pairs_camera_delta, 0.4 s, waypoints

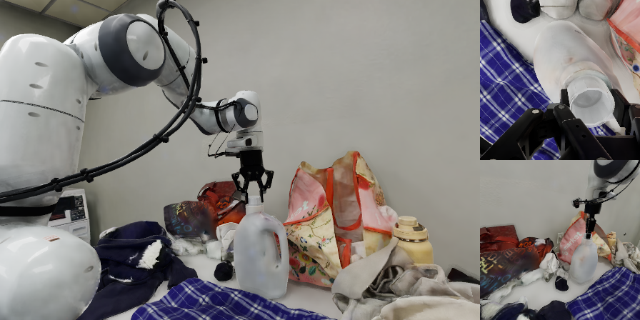R 46 130 855, 6 100 3, 99 -7 15, 46. Camera 440, -6 -100 -2

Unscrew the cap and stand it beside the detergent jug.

position x=-1 y=+8 z=-6 rotation rx=-1.8 ry=-21.3 rz=-0.2 grip=-40
